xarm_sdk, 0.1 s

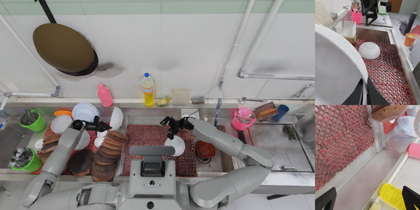R 488 -59 540, 22 71 -67, 24 63 74, 89. L 458 319 577, 7 -97 -23, -99 -9 7, 5. Camera -94 -37 1651, 57 3 -82, 2 -100 -2
right.set_servo_cartesian([488.4, -58.8, 540.3, 132.2, -1.7, 160.9])
right.set_gripper_position(836)
left.set_servo_cartesian([458.0, 318.6, 576.7, 163.8, -76.0, -69.2])
left.set_gripper_position(51)

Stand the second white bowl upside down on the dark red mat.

right.set_servo_cartesian([487.8, -48.8, 547.6, 127.6, -2.2, 162.2])
right.set_gripper_position(847)
left.set_servo_cartesian([459.2, 287.9, 585.0, 144.5, -80.6, -52.4])
left.set_gripper_position(0)
